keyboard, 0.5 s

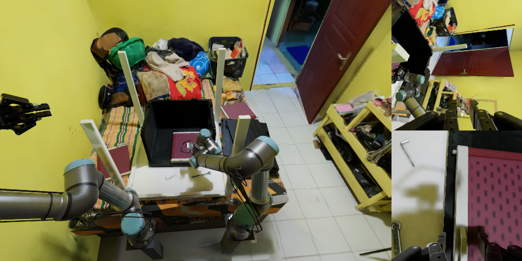R -14 1248 805, -24 97 4, -5 -6 100, 49. L -473 416 442, 73 31 60, 26 -95 17, 21. Camera 1328, 0 76 65, 100 0 0

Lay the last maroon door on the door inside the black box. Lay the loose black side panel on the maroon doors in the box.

R> d33 r127 s21 k3 e6 l7 z17 L> d37 f90 w98 i2 e4 j29
